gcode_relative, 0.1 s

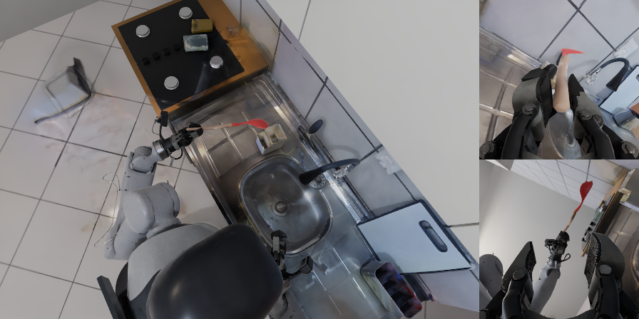R 291 -9 196, 45 81 36, 45 14 -88, 58. L 240 472 241, 99 -6 13, -13 -74 66, 10. Camera 153 25 1203, 16 26 -95, 86 -51 0

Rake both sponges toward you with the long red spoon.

T1 G91 G1 X1.9 Y-13.2 Z0.4 A0.0 B0.0 C-0.2 S58.3
T2 G91 G1 X1.7 Y24.3 Z9.2 A3.2 B2.3 C4.7 S0.0
